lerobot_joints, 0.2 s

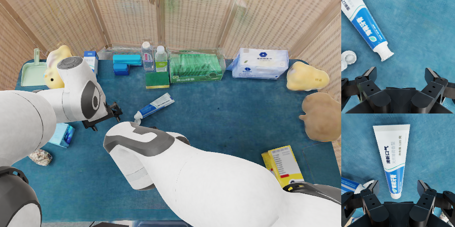R joints 11 28 37 -130 86 184 22, 419 133 75, 19 46 -87, -92 40 1, 68. L joints -5 20 9 -129 -11 135 115, 480 277 65, -22 -9 -97, -53 84 4, 85. Camera 256 1 866, 35 3 -94, 12 -99 1
{"right_j1.pos": 11.0, "right_j2.pos": 27.6, "right_j3.pos": 37.3, "right_j4.pos": -130.1, "right_j5.pos": 86.4, "right_j6.pos": 183.7, "right_j7.pos": 22.4, "right_grip.pos": 80, "left_j1.pos": -4.8, "left_j2.pos": 20.4, "left_j3.pos": 9.3, "left_j4.pos": -129.0, "left_j5.pos": -10.9, "left_j6.pos": 135.2, "left_j7.pos": 115.2, "left_grip.pos": 100}

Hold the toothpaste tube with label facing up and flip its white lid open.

{"right_j1.pos": 11.3, "right_j2.pos": 29.0, "right_j3.pos": 37.1, "right_j4.pos": -129.0, "right_j5.pos": 85.6, "right_j6.pos": 184.0, "right_j7.pos": 22.2, "right_grip.pos": 72, "left_j1.pos": -5.0, "left_j2.pos": 20.5, "left_j3.pos": 9.5, "left_j4.pos": -128.9, "left_j5.pos": -11.1, "left_j6.pos": 135.2, "left_j7.pos": 115.4, "left_grip.pos": 100}
